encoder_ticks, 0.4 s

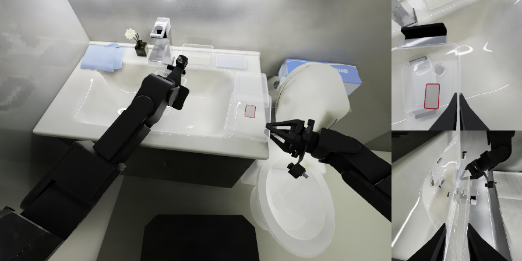R joints 1 47 27 -99 56 -6 -35, 467 -181 93, 47 87 -17, 5 16 99, 26. L joints 25 -15 -37 94 14 10 -70, 613 90 69, 61 -13 -78, -41 -90 -17, 3. Torso joints 40. Base. Camera 220 25 510, 50 0 -86, 0 -100 0
2057,2579,2351,920,2685,1976,1647,26,2335,1881,1632,3112,2206,2161,1255,3,40,0,0,2048

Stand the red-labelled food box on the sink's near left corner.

2050,2579,2353,909,2684,1990,1654,0,2333,1862,1635,3140,2221,2145,1244,0,40,0,0,2048
